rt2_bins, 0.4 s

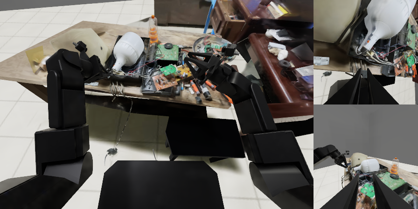R 581 -89 177, 51 84 21, 86 -52 -2, 29. L 590 233 82, 49 -38 -78, 11 -86 49, 13. Base. Camera 218 24 475, 50 0 -86, 0 -100 0

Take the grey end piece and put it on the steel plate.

0 129 156 134 144 107 159 178 129 108 159 76 122 117 236 128 128 128
